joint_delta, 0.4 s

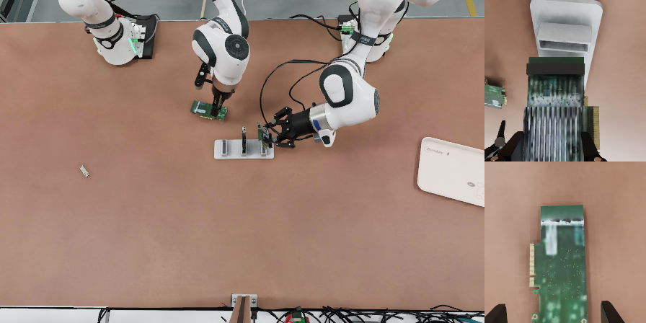R joints 99 33 -44 -116 21 124 149, 297 -94 78, -7 -26 -96, -97 26 0, 79. L joints -47 20 14 -126 -90 134 -55, 449 92 148, -3 -77 -63, 100 4 -9, 49. Camera 862 25 1042, -33 -2 -94, 0 100 -2

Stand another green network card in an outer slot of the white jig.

R525512472498523495485501 L524528469526484485524460
